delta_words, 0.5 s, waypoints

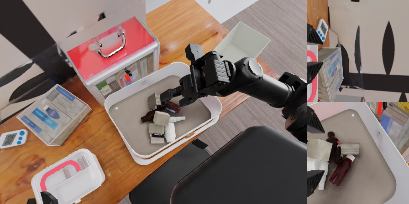R 70 645 228, -41 91 -6, 91 41 8, 77. L -362 625 -100, -51 14 85, 86 0 51, 34. Camera 821, 0 94 34, 100 0 0

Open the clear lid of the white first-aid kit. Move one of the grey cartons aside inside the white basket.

R left 22 down 4 near 32 tipnear 13 cw 7 tipright 7 open 1 L away 1 tipaway 0 close 1
